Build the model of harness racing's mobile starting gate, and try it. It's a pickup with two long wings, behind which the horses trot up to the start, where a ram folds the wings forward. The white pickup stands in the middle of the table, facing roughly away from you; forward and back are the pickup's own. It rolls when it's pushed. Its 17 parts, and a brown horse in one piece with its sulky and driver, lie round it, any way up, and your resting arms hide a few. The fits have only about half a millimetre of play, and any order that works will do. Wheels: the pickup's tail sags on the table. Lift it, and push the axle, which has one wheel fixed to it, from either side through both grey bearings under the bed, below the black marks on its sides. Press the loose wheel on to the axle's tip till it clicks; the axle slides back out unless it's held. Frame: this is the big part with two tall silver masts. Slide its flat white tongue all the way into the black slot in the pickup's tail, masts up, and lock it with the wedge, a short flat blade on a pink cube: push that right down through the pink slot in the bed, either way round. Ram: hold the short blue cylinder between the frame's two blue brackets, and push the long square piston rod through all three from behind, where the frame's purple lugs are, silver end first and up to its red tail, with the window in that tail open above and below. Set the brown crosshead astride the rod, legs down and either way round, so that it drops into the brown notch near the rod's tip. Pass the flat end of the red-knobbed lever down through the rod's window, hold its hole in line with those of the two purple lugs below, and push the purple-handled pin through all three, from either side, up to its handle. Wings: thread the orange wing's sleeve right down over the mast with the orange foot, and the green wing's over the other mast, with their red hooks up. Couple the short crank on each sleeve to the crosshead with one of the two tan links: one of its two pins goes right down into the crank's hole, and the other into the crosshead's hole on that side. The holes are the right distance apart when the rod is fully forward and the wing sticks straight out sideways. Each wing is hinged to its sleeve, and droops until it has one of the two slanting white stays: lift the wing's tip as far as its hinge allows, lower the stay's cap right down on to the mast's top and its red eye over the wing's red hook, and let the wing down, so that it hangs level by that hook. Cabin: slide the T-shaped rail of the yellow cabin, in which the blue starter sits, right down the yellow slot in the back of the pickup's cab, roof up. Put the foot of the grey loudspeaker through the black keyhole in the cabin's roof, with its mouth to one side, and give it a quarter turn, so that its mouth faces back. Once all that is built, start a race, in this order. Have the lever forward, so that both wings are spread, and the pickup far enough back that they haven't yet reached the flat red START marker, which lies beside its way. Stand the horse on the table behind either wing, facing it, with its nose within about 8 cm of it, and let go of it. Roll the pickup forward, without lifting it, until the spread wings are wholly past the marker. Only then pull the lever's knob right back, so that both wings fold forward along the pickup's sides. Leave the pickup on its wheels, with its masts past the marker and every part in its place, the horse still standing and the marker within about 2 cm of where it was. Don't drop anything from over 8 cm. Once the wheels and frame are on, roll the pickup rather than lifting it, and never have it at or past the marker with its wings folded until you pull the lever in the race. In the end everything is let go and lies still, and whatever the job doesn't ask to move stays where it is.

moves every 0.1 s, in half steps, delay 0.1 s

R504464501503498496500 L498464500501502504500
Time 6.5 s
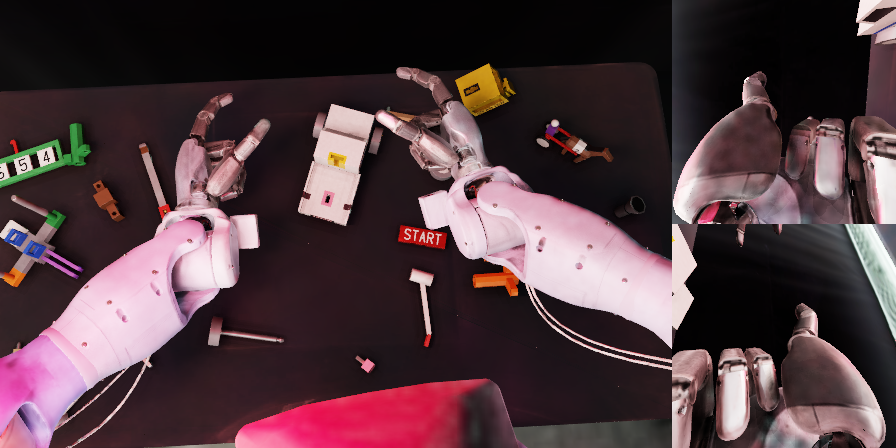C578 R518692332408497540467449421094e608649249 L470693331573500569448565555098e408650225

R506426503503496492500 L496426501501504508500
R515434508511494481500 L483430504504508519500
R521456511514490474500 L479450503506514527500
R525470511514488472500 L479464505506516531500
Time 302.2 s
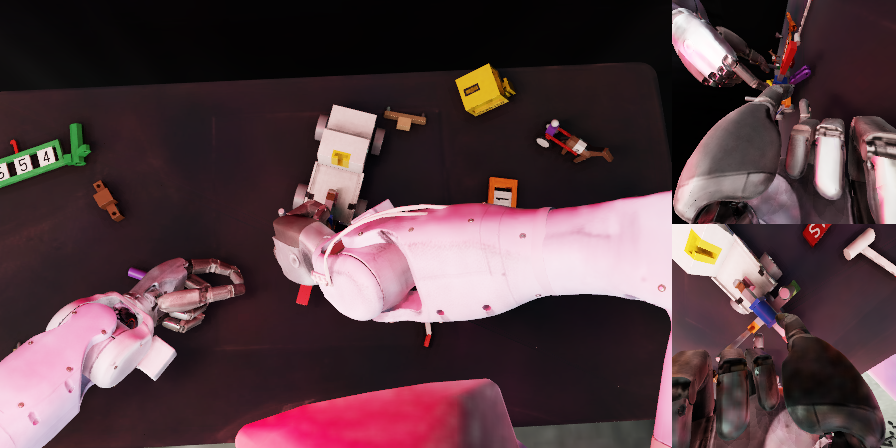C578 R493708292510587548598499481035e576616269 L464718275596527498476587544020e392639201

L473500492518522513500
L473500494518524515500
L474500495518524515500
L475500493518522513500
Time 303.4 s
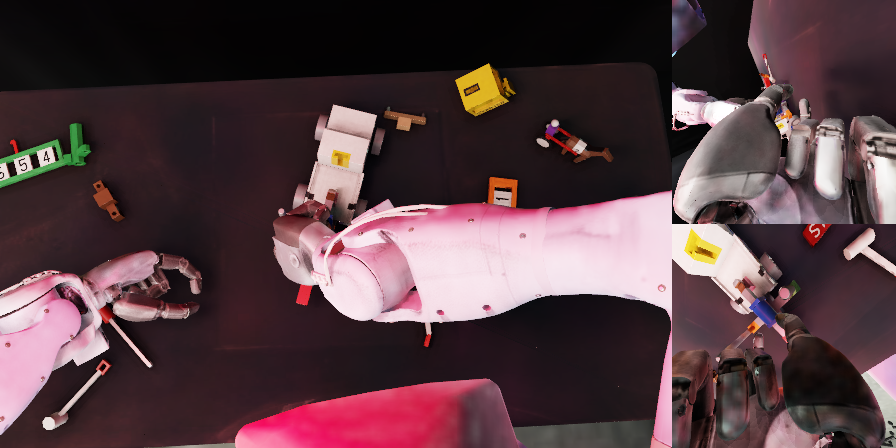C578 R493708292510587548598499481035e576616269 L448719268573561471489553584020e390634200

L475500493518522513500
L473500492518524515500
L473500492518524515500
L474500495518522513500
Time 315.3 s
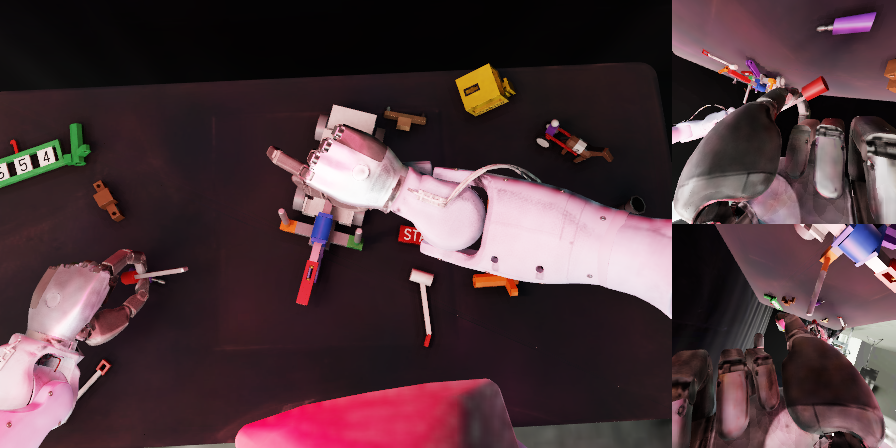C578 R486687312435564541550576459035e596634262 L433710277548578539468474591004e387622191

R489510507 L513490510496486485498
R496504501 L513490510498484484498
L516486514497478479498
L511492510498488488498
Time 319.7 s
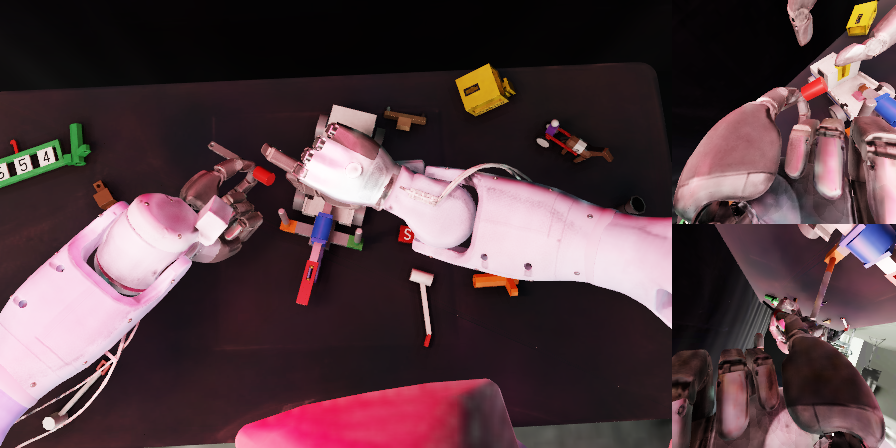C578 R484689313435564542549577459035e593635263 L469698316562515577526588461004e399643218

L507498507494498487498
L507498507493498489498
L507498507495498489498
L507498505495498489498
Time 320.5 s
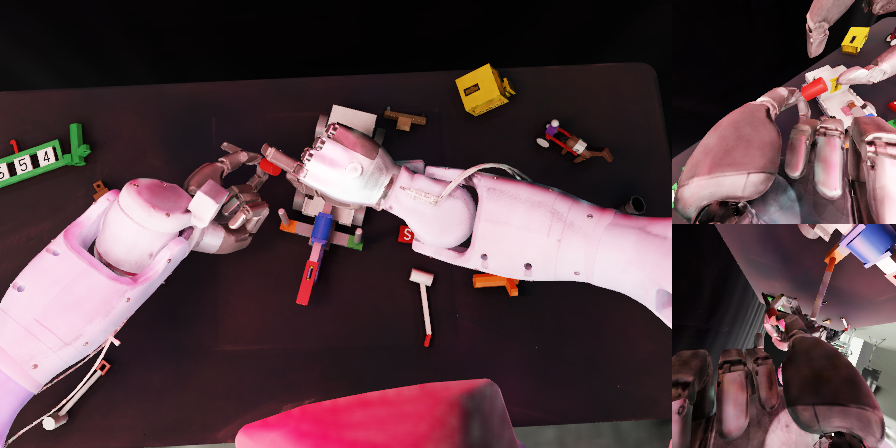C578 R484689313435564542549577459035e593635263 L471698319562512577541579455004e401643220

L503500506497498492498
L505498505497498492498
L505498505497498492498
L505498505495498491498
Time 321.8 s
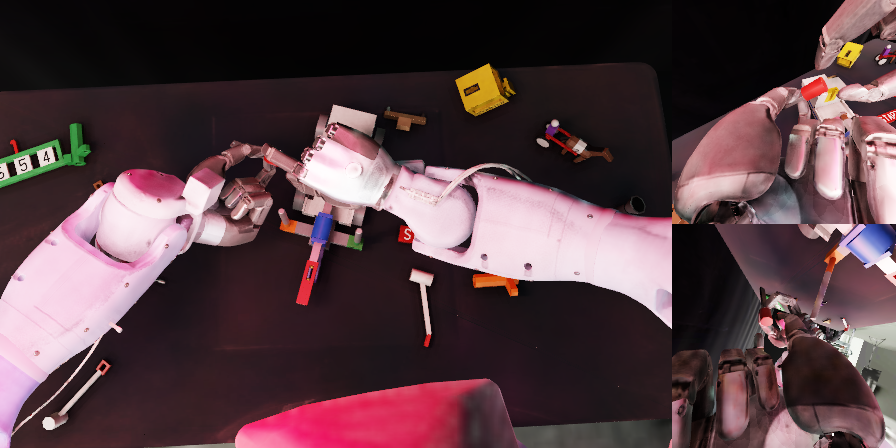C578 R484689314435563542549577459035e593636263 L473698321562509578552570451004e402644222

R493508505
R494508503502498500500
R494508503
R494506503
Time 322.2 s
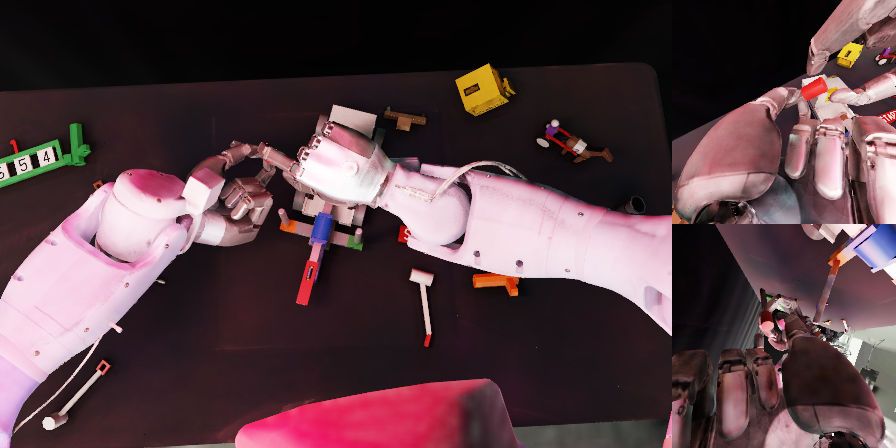C578 R483690315434563542549578460035e591637263 L473698321562509578552570451004e402644222

R496506503
R498504502502498500500
R496504501
R496506503
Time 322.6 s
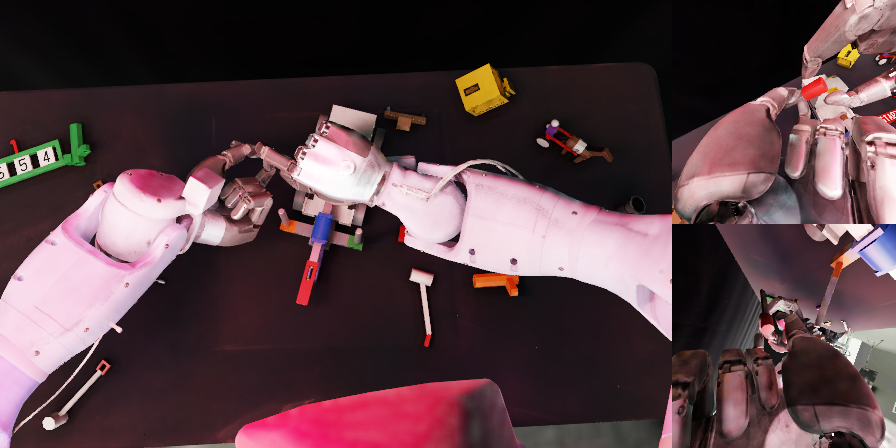C578 R482691315434562542549578461035e590638264 L473698321562509578552570451004e402644222

R496506501
R496506501502498500500
R496504503
R496506503
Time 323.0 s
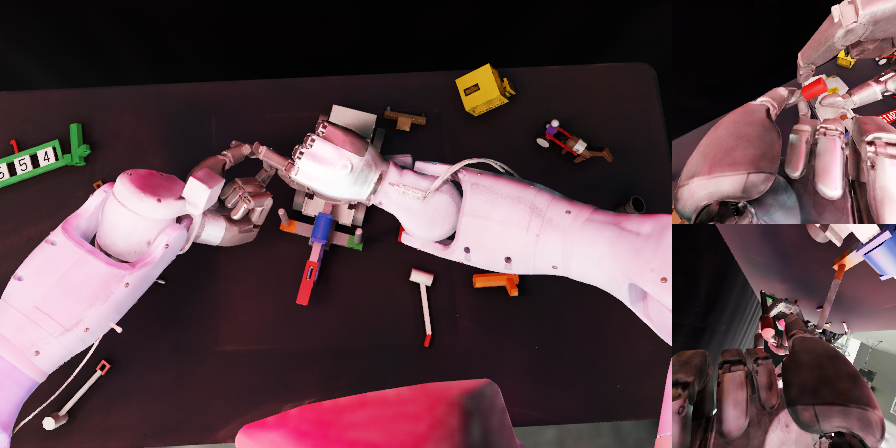C578 R481692316433562542549578462035e588639264 L473698321562509578552570451004e402644222

R498504502
R498504502502498498490e501512496
R496504501502498498490e499514496
R498506502
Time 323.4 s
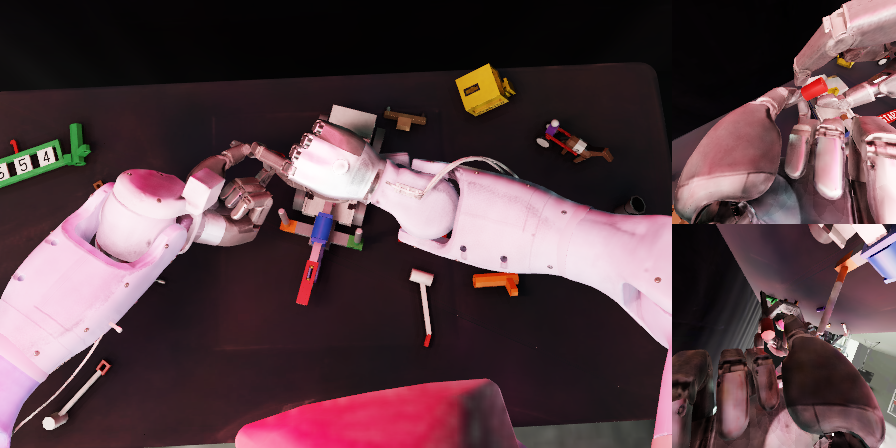C578 R480693316433562542550579463029e588640264 L473698321562509578552570451004e402644222

R500502502500500500474
R500500500500500500474
R500500500500500500487
R500500500500500500487
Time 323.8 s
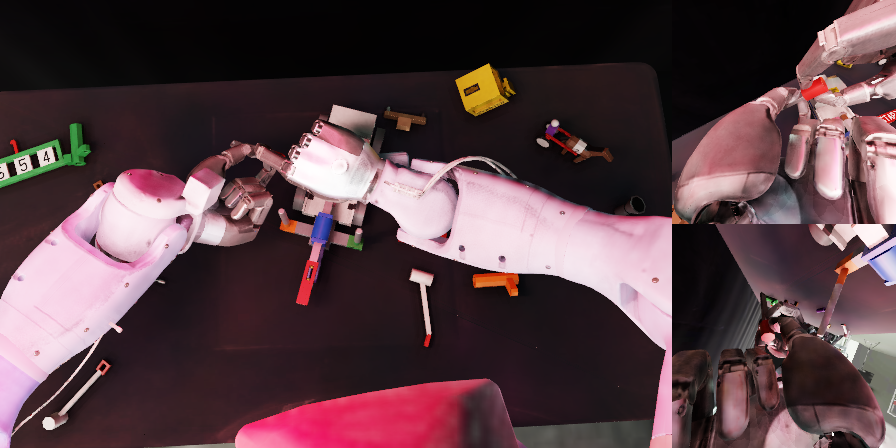C578 R480694316433562542550579463015e587641264 L473698321562509578552570451004e402644222

R500500500500500500487
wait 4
L500502500500500500515
L500502500500500500515
L500500500500500500510
hold
hold
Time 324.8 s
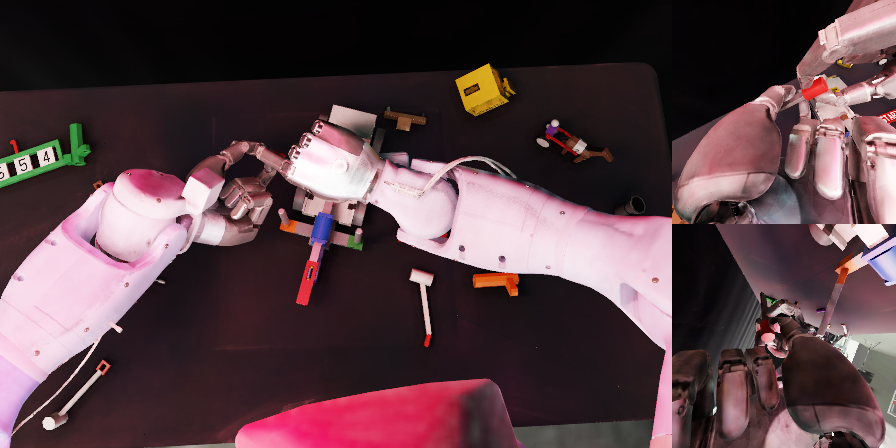C578 R480694316433562542550579463015e587641264 L473698321562509578552570451014e402644222

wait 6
L493500491
L486498482
L481498479502500502500
L481500479503500504500
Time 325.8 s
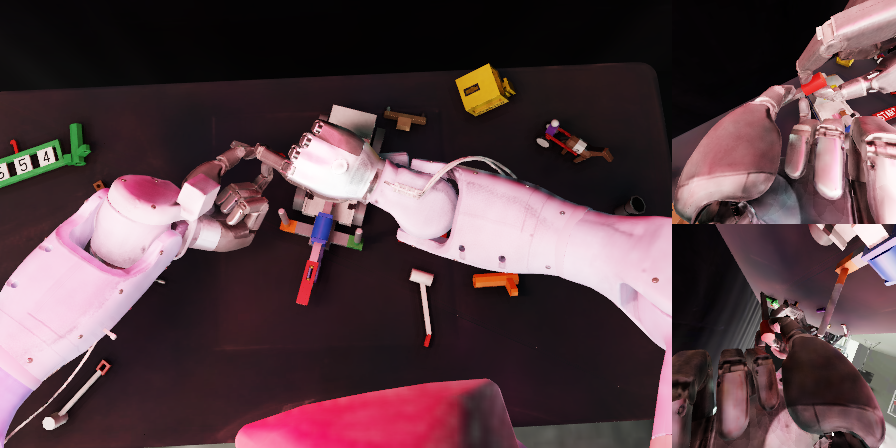C578 R480694316433562542550579463015e587641264 L471698318562509578552570451015e401643220

L480502481505500507500
L482502481507500509500
R499494510 L486502486509500511500
R497488520 L489504490508500513500
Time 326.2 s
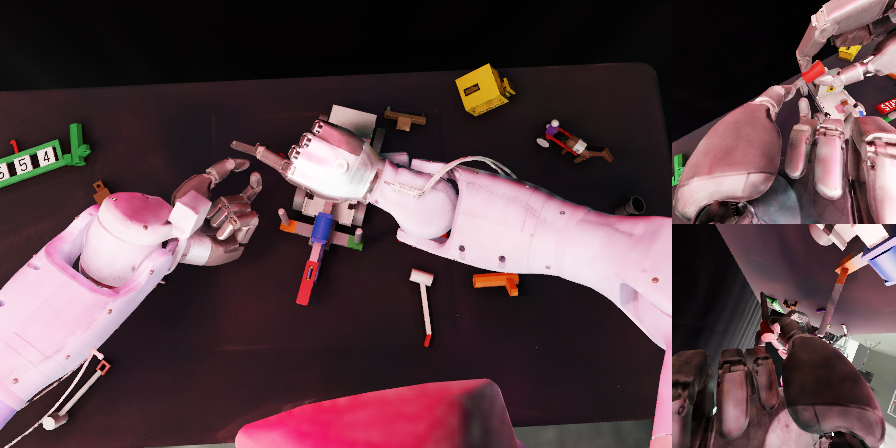C578 R480694317433562542550578463015e587641264 L468698314561509578548575454015e398642216

R497484524 L491504493508502513500
R499484524 L491504491508502513500
R500488516 L493500495507500509500
R498490518 L491504493512500516507
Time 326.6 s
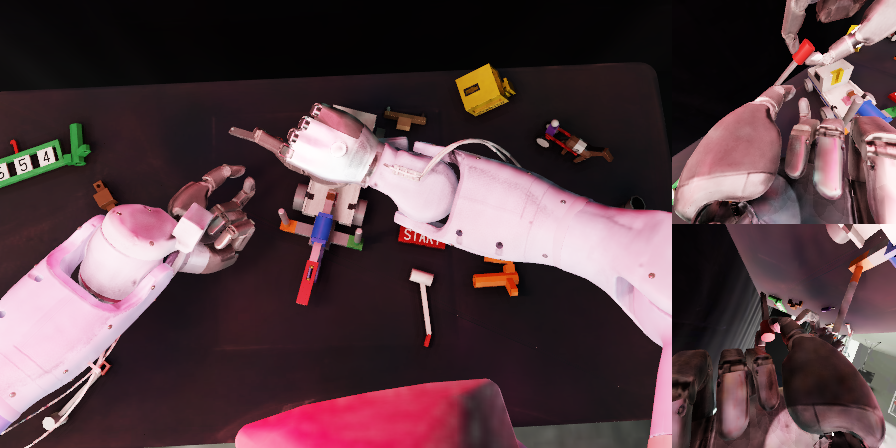C578 R479691321433562542550579463015e586640264 L466698312561510578540582459015e397641214

R497490524 L487508490519502527507
R497496526e490512501 L485508488520504529508
R497504524e486516498 L485508488520504529505
R497512522 L483510488520504531506
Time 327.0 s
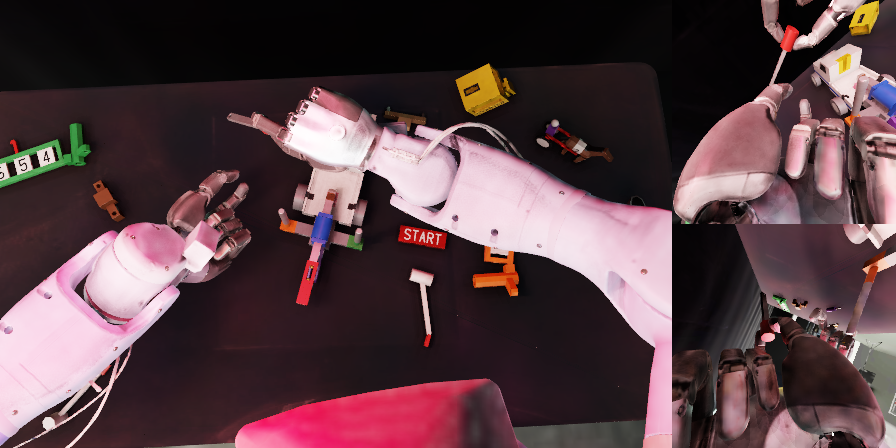C578 R479690326433562542550579463015e584641265 L464699310561510579523593470023e396640212

R497512522 L483510488520504531505
R498518518 L485508488520506529507
R498520518 L485508488520506529505
R497510510 L483510488520506529500
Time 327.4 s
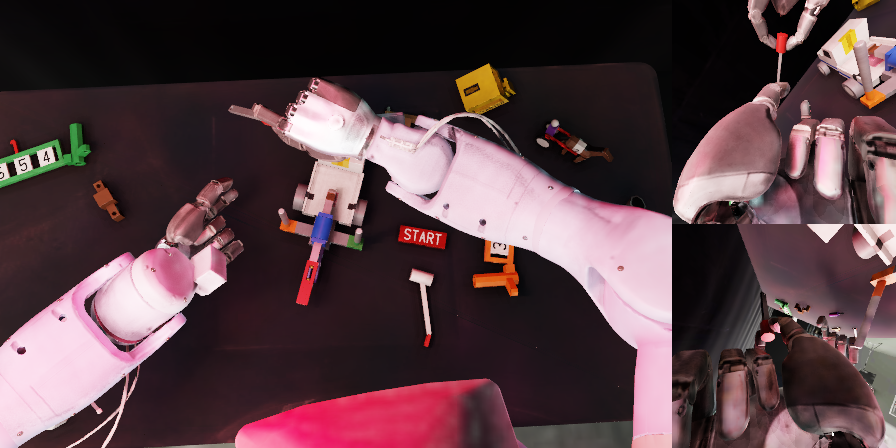C578 R479693331434562542550578463015e580643265 L461700308561512578500599485030e395639210

L483510488520508529500
L485510488520508529500
L485510488520508529500
Re505512495 L483510488520510529500
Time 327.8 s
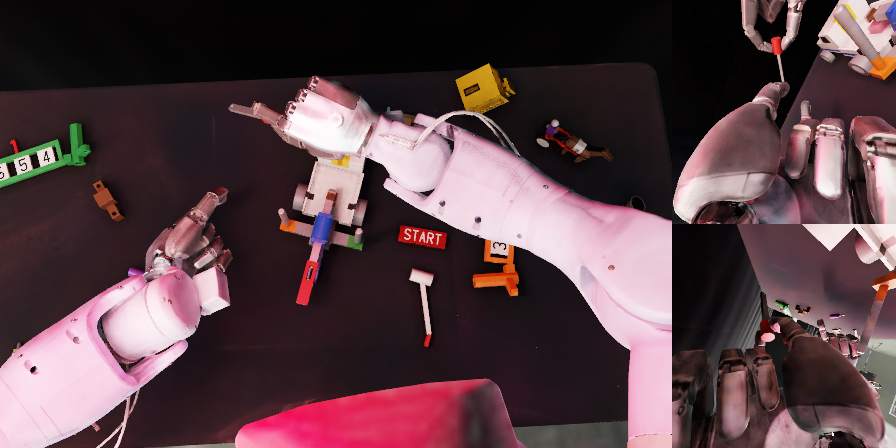C578 R478694331433562542550578463015e579644265 L458702305563513577478598501031e394639208

Re505514495 L483508488520512529500
L483508488520512529500
L483508488518510529500
L483510488518512529500
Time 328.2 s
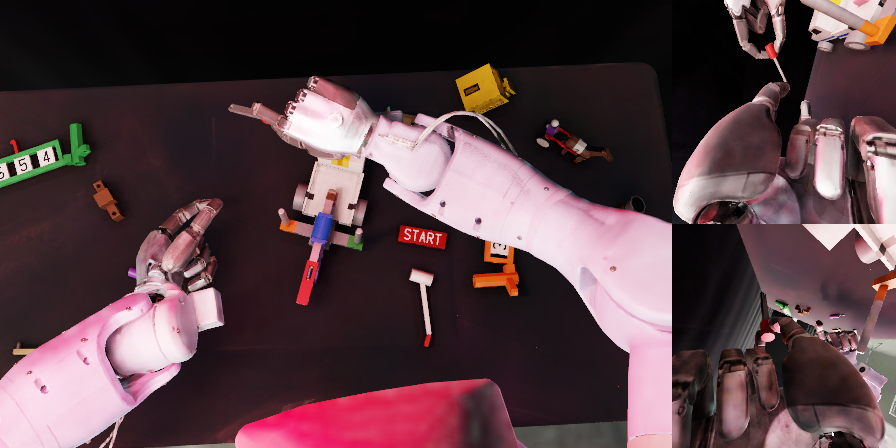C578 R478694331433562542550578463015e579645264 L455704302566516573458589518031e393639207

L483510490521514527500
L483508490519514527500
L485508488516514528500
L483508488518516529500
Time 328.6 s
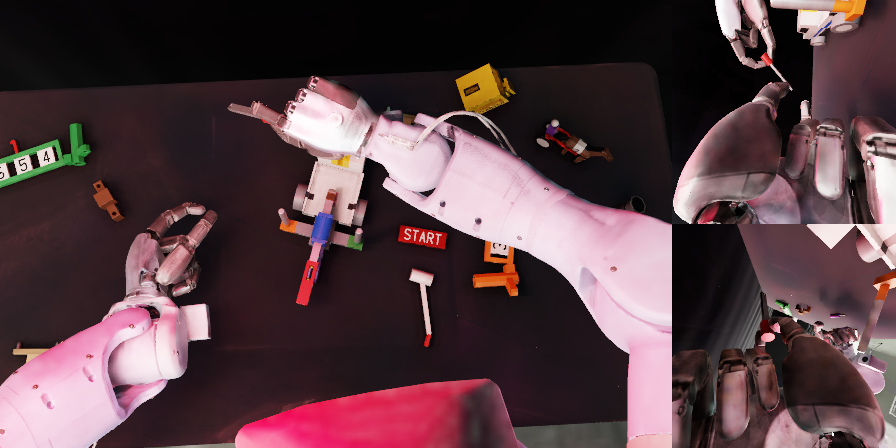C578 R478694331433562542550579463015e579646264 L452706299570520569444575535031e393639206

L483508488519516527500
L483508488517516526500
L483508488516518528500
Re503512494 L483508488514520528500
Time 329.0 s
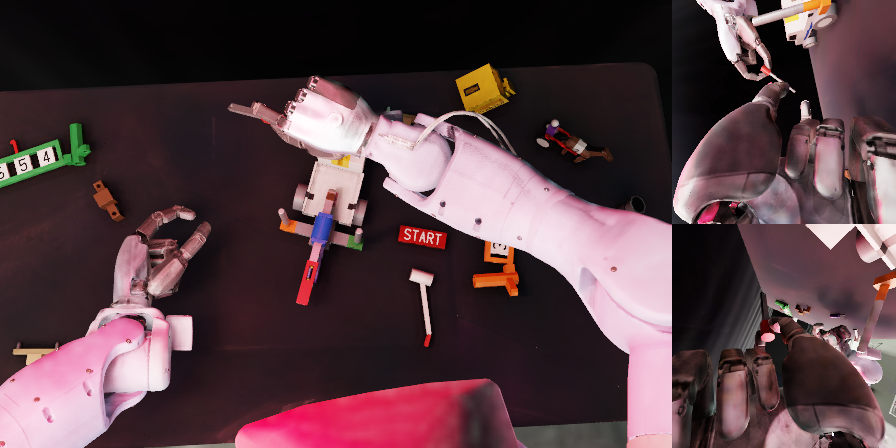C578 R478694331433562542550579463015e579646264 L449708296573526562436556552031e392638205

Re503512494 L483508490515520526500
L483508490515520526500e496502485
L483510488513520526500e496502483
L482514485511520526500
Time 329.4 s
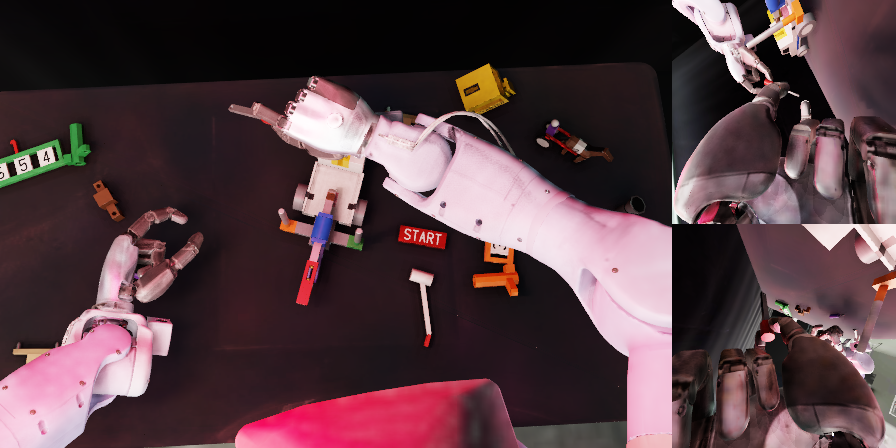C578 R478694331433562542550578463015e579647264 L446709293576535554435536567031e392637204

L483510488513522526500
L483508488513522526500
L483508488510522528500
L483508488508524527500
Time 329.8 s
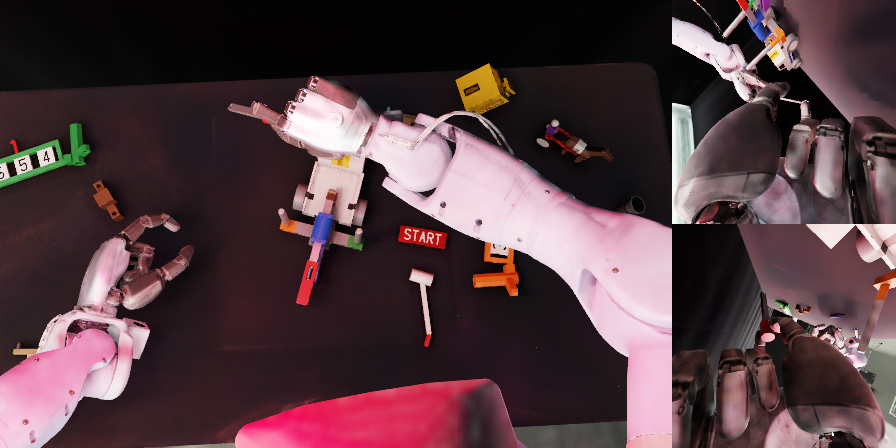C578 R478694331433562542550579463015e579647263 L443712290576546545442517580031e391636203

L482508487507524525500
L482508487507524525500e497496490
L483508488507524525500e497498490
L482512487505524525500
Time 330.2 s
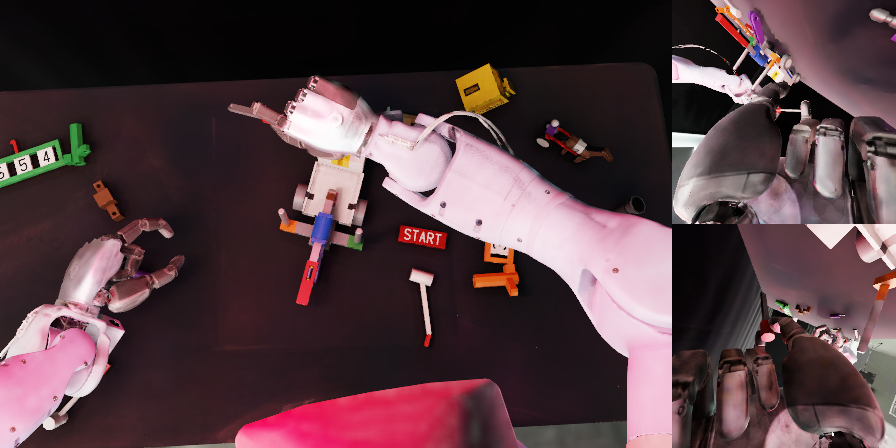C578 R478694331433562542550579463015e580647263 L440714287573559534456502590031e391634202

L481508489504526527500
L483508488504526527500
L483508488503526525500
Re503510494 L483508488501526524500
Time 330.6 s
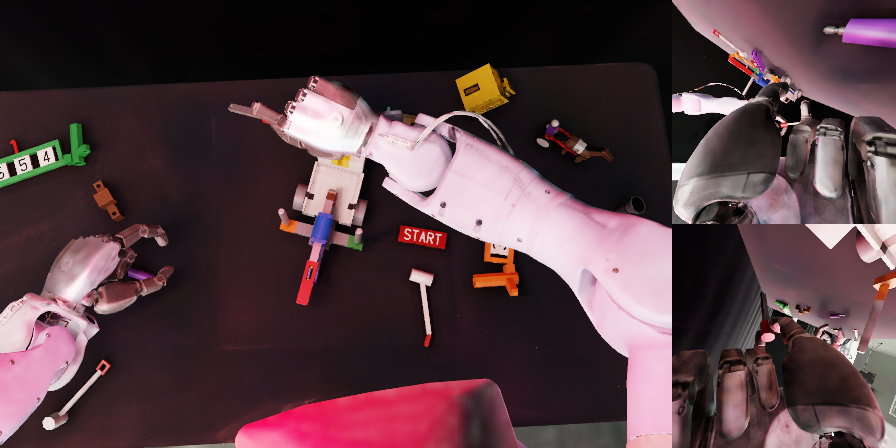C578 R478694331433562542550579463015e580647263 L436717283566571523475492597031e390632201

Re503510494 L483508490501524524500
L489504494500514514500
L491504495500514514500
L487508490500520518500
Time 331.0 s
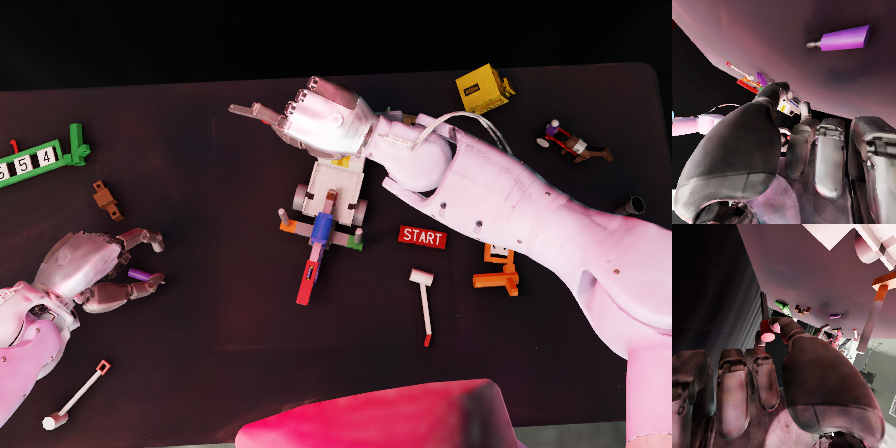C578 R478694331433562542550578463015e580648263 L433719281558581513492490599031e390630202

L489504492500516514500
L491504493498514514500
L491506493498516516500
L491504495498514514500
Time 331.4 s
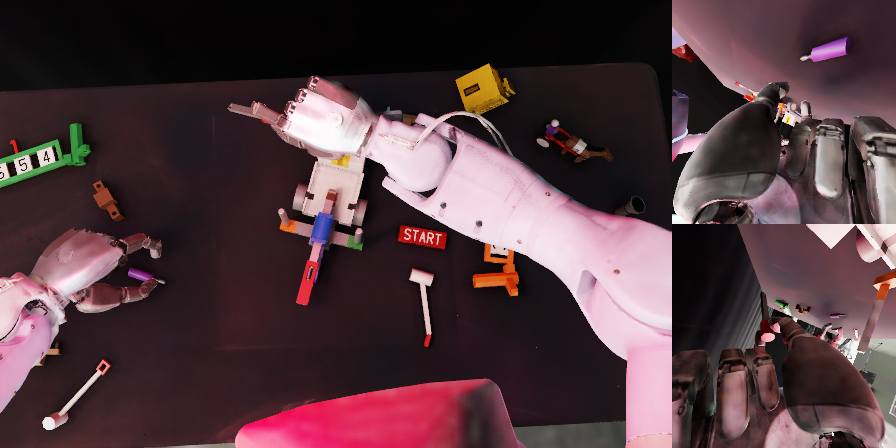C578 R478694331433562542550579463015e580648263 L431721279549587506505490599031e390629202

L494504497499510510500
L494504497499510508500
L493506495499510508500
L492506497499508508500
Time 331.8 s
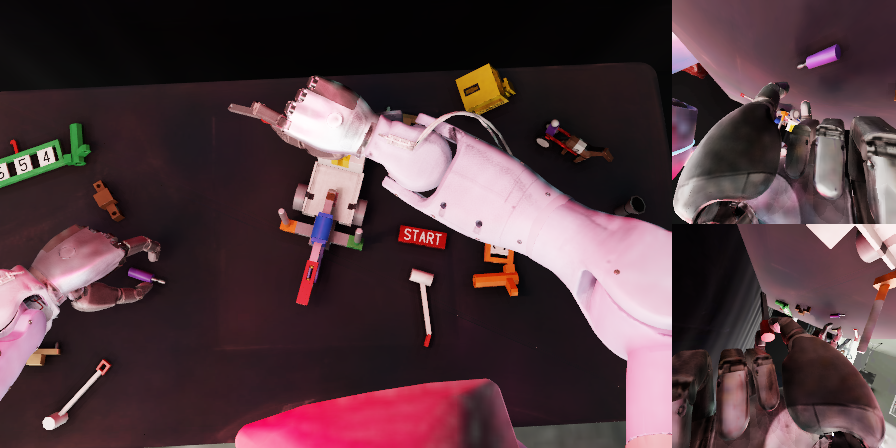C578 R478694331433562542550579463015e580649263 L429722278543590501514492599031e390628203

L494504497499506508500
L496504497499506506500
L494504499499506506500
L498504500
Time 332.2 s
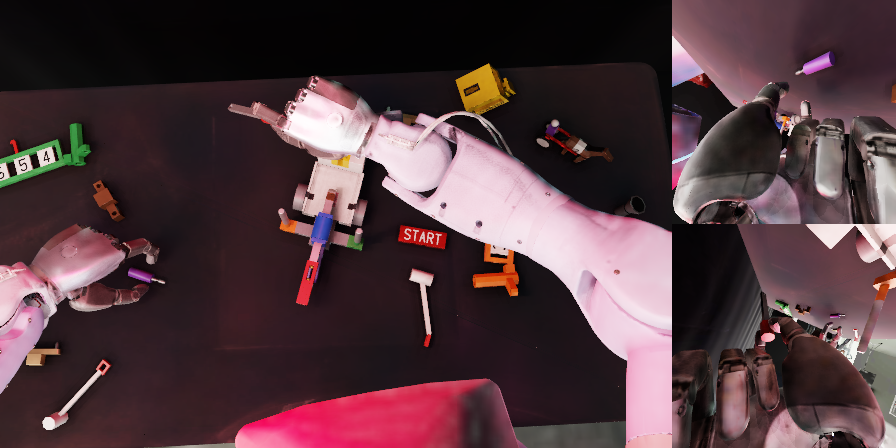C578 R478694331433562542550579463015e580649263 L428723277538592499519494598031e390628204

L498504500500502502500
L496506499498502502500
L496506497499504504500
L498506498
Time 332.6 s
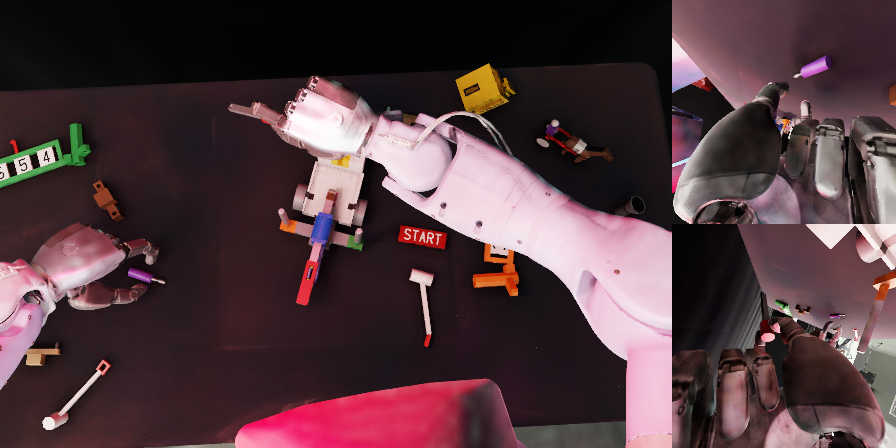C578 R478694331433562542550579463015e580649263 L427724277536593497521495598031e390628205

L496506501500502502500
L496506501500504502500
L496506499499504504500
L496506497
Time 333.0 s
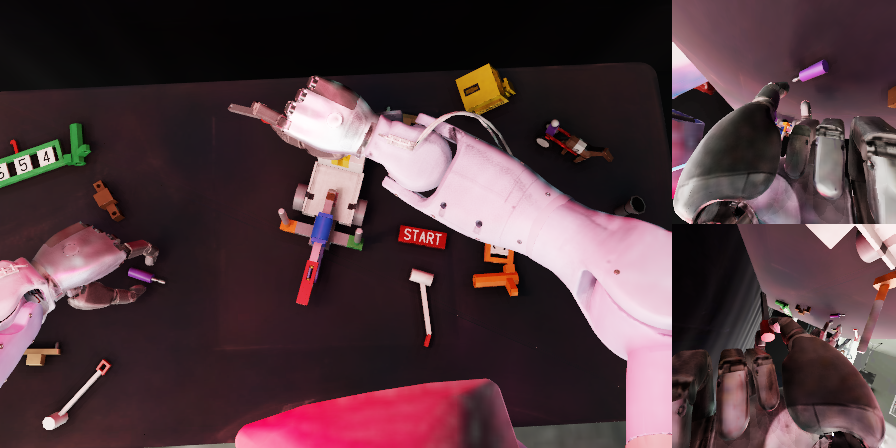C578 R478694331433562542550579463015e580649263 L426725277534594496524495597031e391629206

hold
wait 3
L500502502
L498504502
L498506502
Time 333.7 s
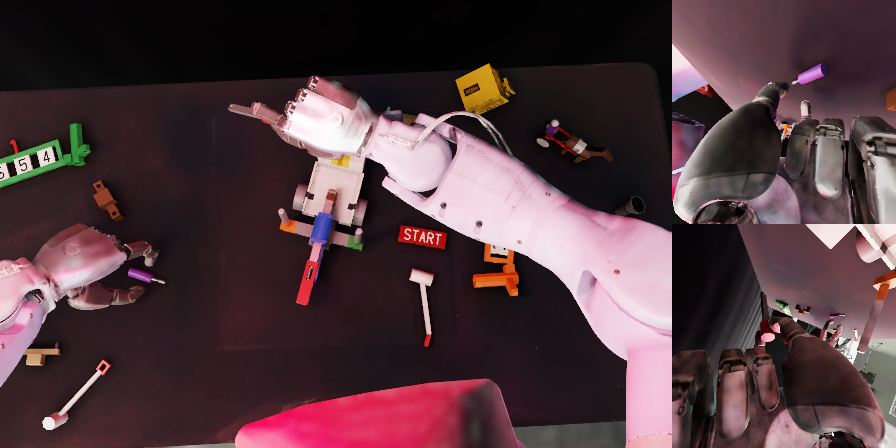C578 R478694331433562542550579463015e580649263 L426726277533594496524496597031e391629206

L498506502
L498506500
L498506500
L498506500
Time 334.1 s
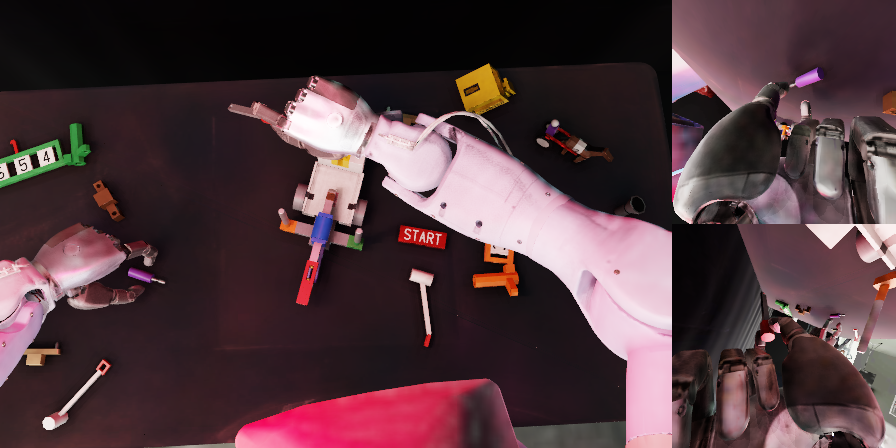C578 R478694331433562542550579463015e580649263 L425727277533594496524496597031e391629207

L500504502
L498506502
L498506502
L498506500500502498500
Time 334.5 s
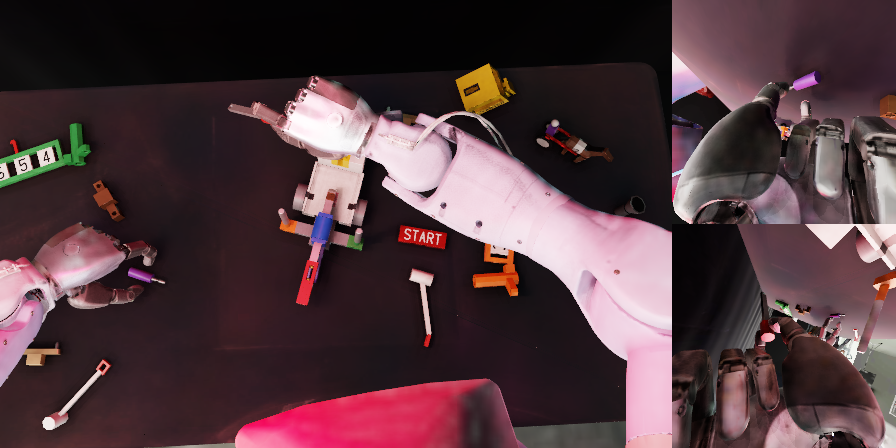C578 R478694331433562542550579463015e580649263 L424728277533594496524496597031e392630208

L500504500
L500504502
L498504502
L498506502
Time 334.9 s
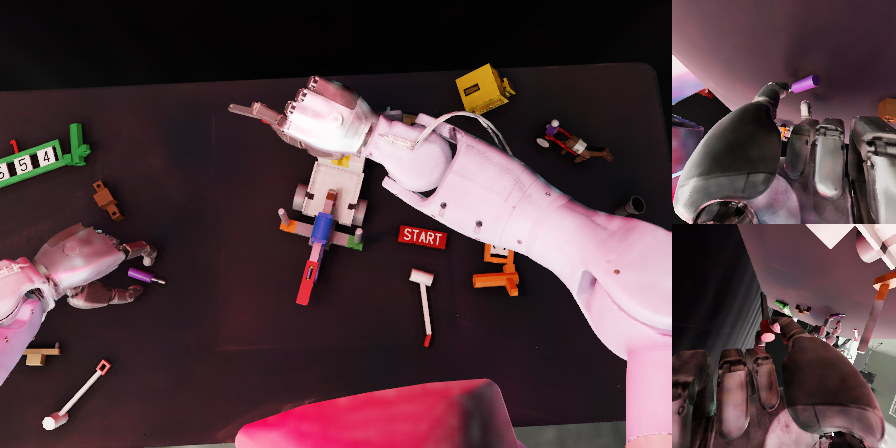C578 R478694331433562542550579463015e580649263 L424729278534594496525495597031e392631209

L498506502
L500506500
L500504500502500500500
L498504502
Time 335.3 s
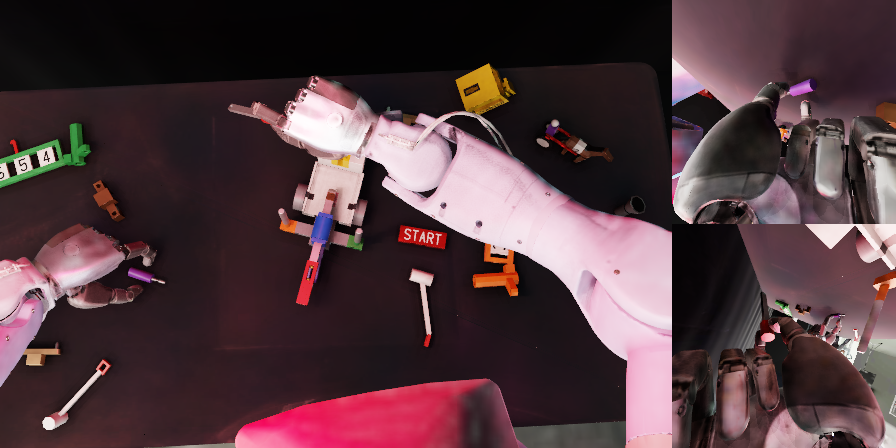C578 R478694331433562542550579463015e580649263 L423731278534594496525495597031e393632210

L496506501
L498506502
L500506502
L500506502
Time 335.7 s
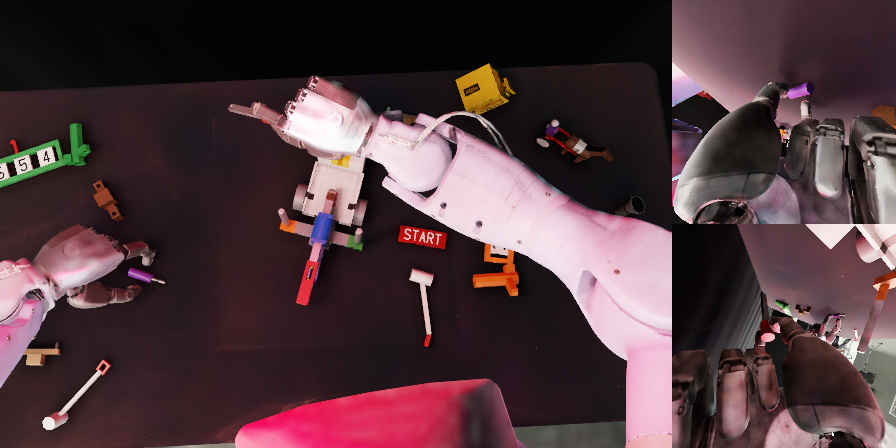C578 R478694331433562542550579463015e580649263 L423732278533594497525495597031e393632210

L498504500
L500502500500502498490
L500502500502502498490
L500502502502500500495
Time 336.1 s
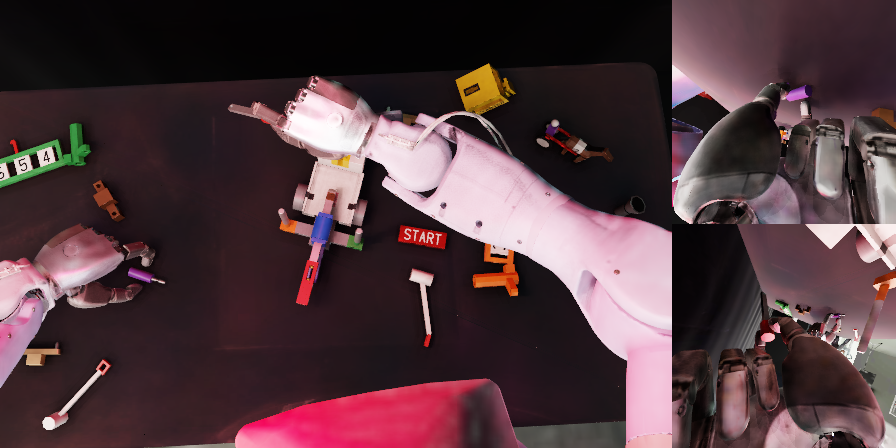C578 R478694331433562542550579463015e580649263 L422733278534594497525494597026e393633211

L498502502
L498502502
L500504500
hold
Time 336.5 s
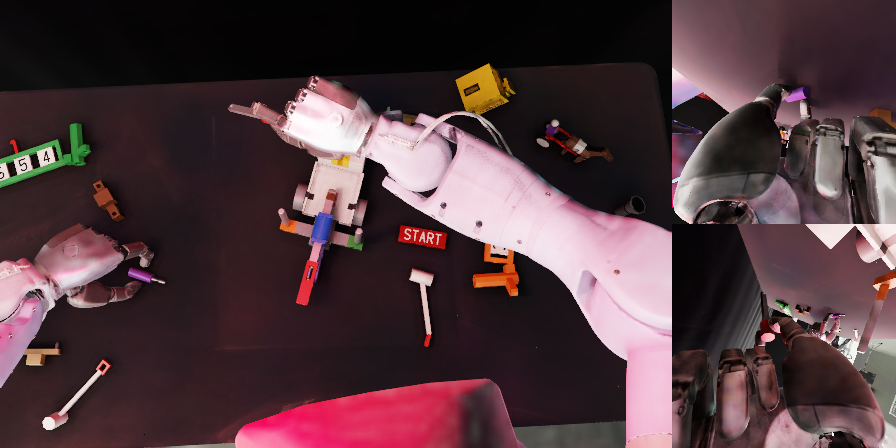C578 R478694331433562542550579463015e580649263 L422733278533594498525494597023e393633211

L500502500
L498502502
L500502502
hold
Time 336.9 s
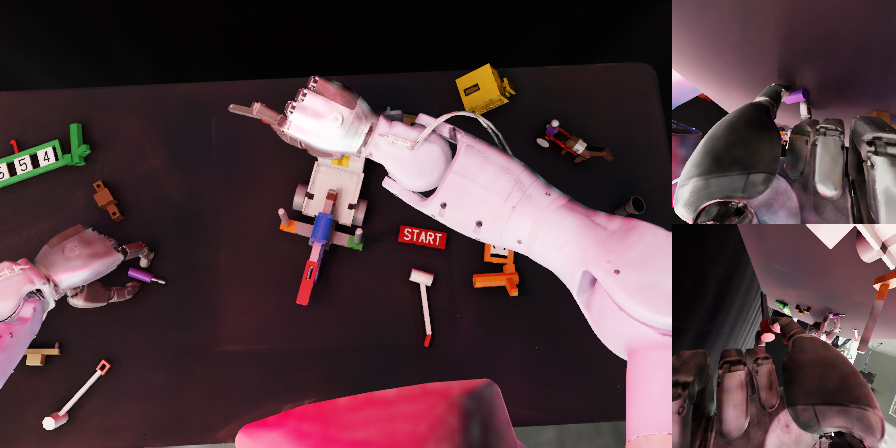C578 R478694331433562542550579463015e580649263 L422734278533594497525494597023e394634211

hold
L500500500
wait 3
L500500500500500500477
L500498500500500500477
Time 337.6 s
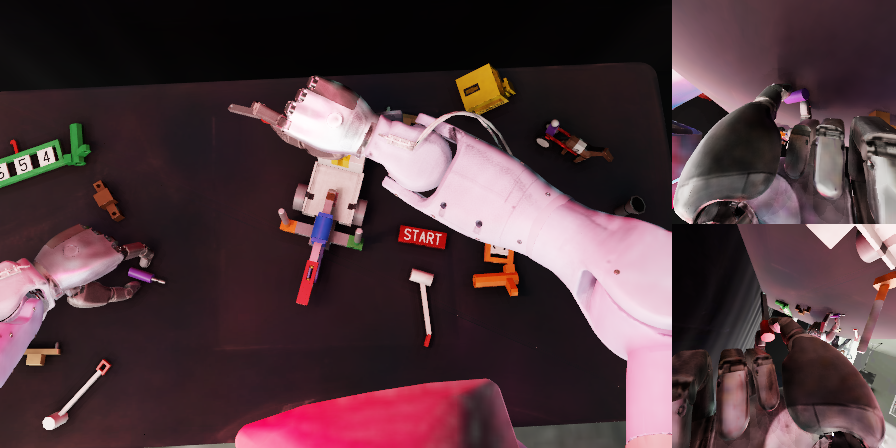C578 R478694331433562542550579463015e580648263 L422734278533594497525494597018e394634211

L500498500500500500489
L500500500500500500489
L500500500500500500489
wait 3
R500478468493494489490 L512462502502500502490
R503456436487490478490 L524426501506502503490
R505446430487490476490 L544426506514502504490
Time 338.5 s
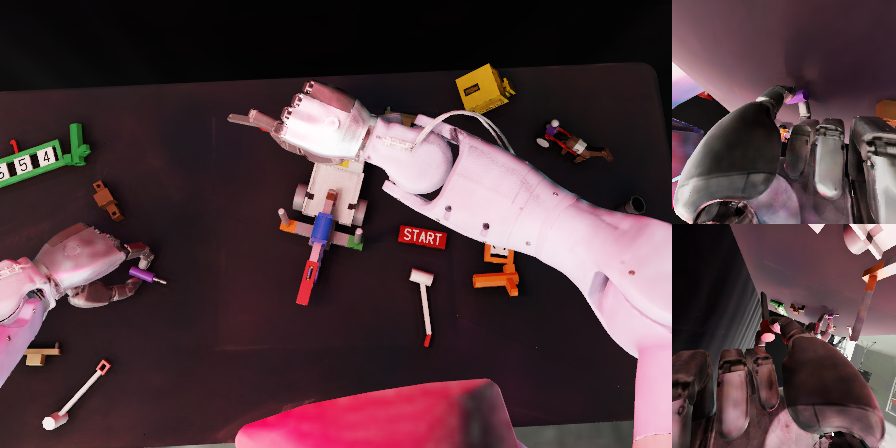C578 R478691326436567537556574462015e583645263 L424728278533594498526493596013e392631209

R508450428487488476490 L564442505517500506490
R507464450492492483490 L544466504512500504490
R506478473495496489490 L516486502
R503484478495496491490 L510494501502500500490
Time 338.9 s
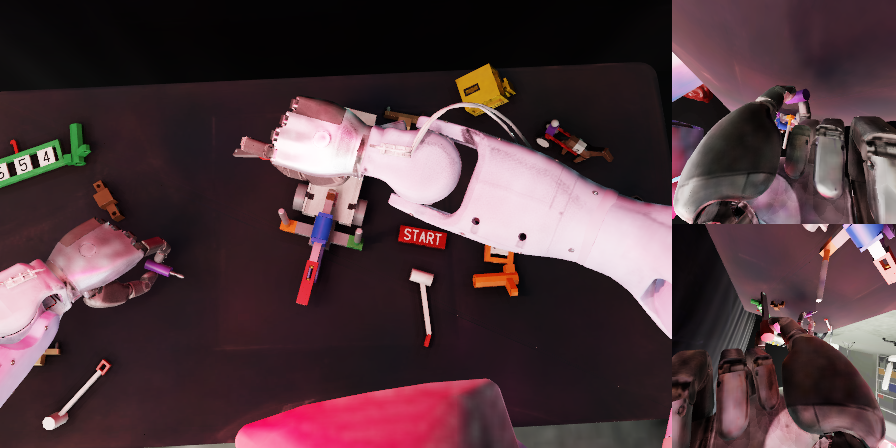C578 R479682314445579528568562461015e591636263 L434719279530595506527485595013e390626202

R503484478497496494490 L510494501
R503484478497496494490 L508492501504500501490
R503484478497496492490 L508492501
R502486482497496494490 L508494501
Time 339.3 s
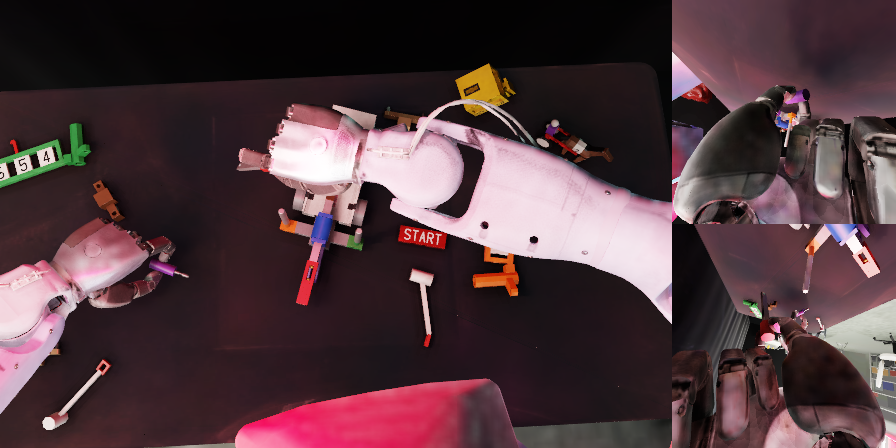C578 R480678309449583524573556462015e593632263 L436717279530595508527483595013e389625202

R502486482497496494490 L506496501502500500490
R505484480497496492490 L506498501
R505482478497496492490 L508498501504500501490
R505484478497496492490 L508496501
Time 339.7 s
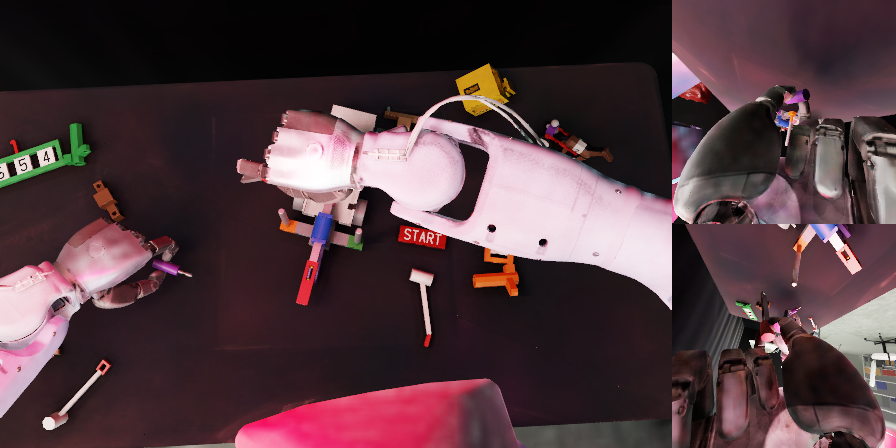C578 R480675305453586520577551463015e594629263 L437717279530595510527482595013e389625201

R503484478497496492490 L508496501
R503484478497496492490 L508498501502500500490
R502486482497496494490 L506498501
R504488482497496494490 L514498502504500499490
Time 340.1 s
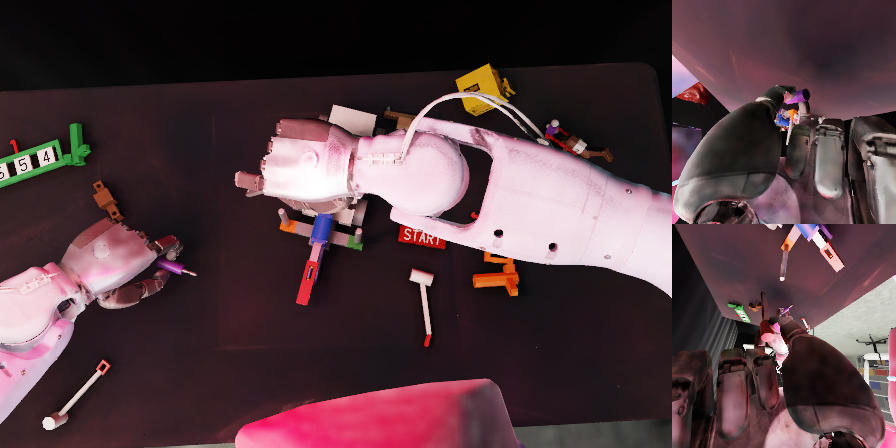C578 R481672300458589517582545464015e595626263 L439716280529595511527481594013e389625201

R505488478497496492490 L522500501506500499490
R504490484497498494490 L516500500
R504494482497496492490 L516502500504500499490
R507496477497494490490 L524506501506500499490
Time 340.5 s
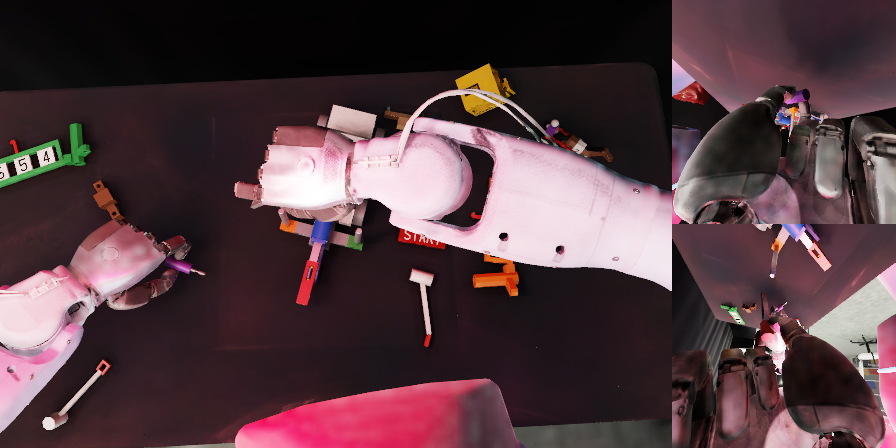C578 R482670297463592514585540465015e595623263 L442716280530594514527477594013e389626202

R507502475497494490490 L528510502506500499490
R507506477496496487490 L526510501508500497490
R507510479496496487490 L526510499508500497490
R507512479497494490490 L526512499506500497490
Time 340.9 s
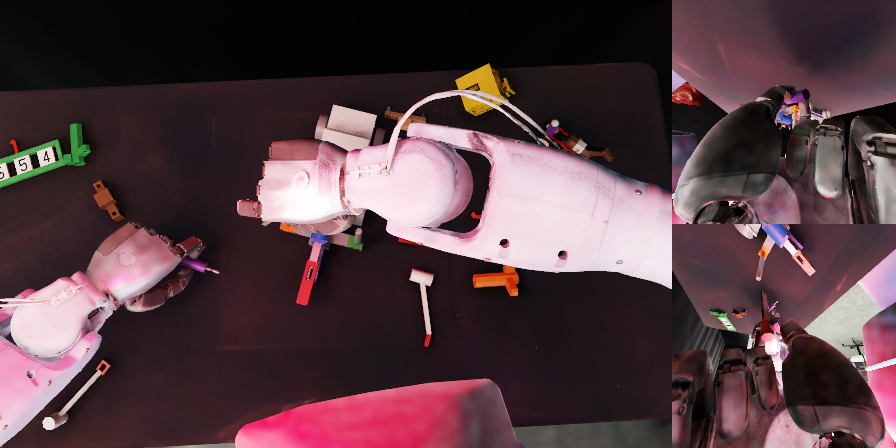C578 R484671292471595510589531468015e594621264 L447718281531593520526472592013e390627204

R509514479497494490490 L526512501506500497490
R509516479497496490490 L526512501506500497490
R509516479497496490490 L526512499506500497490
R509516481498494488490e492484503 L526512499506500497490
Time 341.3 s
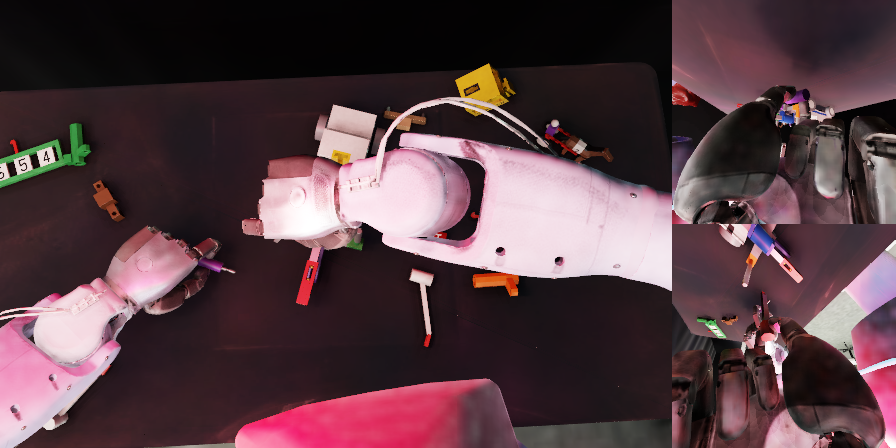C578 R485674287478597507593523470015e594620264 L453720281533591525525466591013e391629207

R509516481498494488490e492484503 L526512501506500497490
R509516481497496490490 L526512501506498497490
R511516481497496490490 L526512499507498495490
R510516483500496488490 L526510499507500495490
